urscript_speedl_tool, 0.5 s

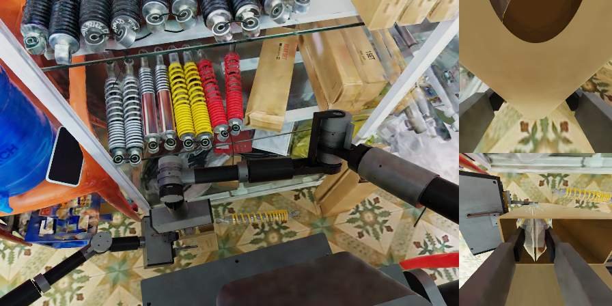R -121 889 205, 0 100 0, 98 0 20, 21. L -125 1027 201, 86 48 17, 19 0 -98, 52. Camera 1210, 0 89 45, 100 0 0

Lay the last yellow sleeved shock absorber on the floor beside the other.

speedl(in_tool([0.011, -0.001, -0.216, 0.01, -0.01, 0.02]), a=5) # right
rq_move(224) # right
speedl(in_tool([0.001, 0.000, 0.001, 0.00, 0.00, -0.01]), a=5) # left
rq_move(126) # left
